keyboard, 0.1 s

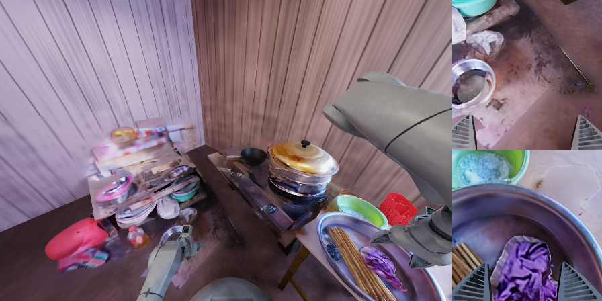R 609 561 218, 24 95 18, 64 -1 -77, 85. L -200 859 376, 0 88 48, 100 0 0, 119. Base. Camera 674, 0 50 87, 100 1 0

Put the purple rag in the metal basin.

R> r14
